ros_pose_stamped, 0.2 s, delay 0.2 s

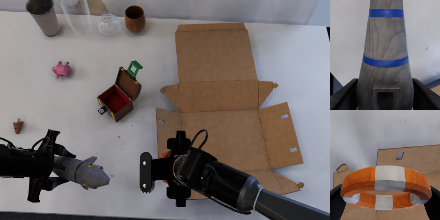R 192 -21 142, 28 14 -95, 96 4 29, 82. L 182 248 124, 19 -45 -87, 94 -19 30, 54. Camera -3 3 857, 44 1 -90, 5 -100 2
right_pose: {position: {x: 0.1925, y: -0.0214, z: 0.1424}, orientation: {x: 0.676, y: 0.720, z: 0.147, w: 0.054}}
right_gripper: {position: 0.0817}
left_pose: {position: {x: 0.1816, y: 0.2477, z: 0.1244}, orientation: {x: 0.767, y: 0.590, z: -0.062, w: 0.242}}
left_gripper: {position: 0.0538}

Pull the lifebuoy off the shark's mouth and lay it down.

right_pose: {position: {x: 0.2202, y: -0.0796, z: 0.1131}, orientation: {x: 0.646, y: 0.753, z: 0.054, w: 0.108}}
right_gripper: {position: 0.0686}
left_pose: {position: {x: 0.1815, y: 0.2476, z: 0.1243}, orientation: {x: 0.767, y: 0.591, z: -0.063, w: 0.242}}
left_gripper: {position: 0.0376}
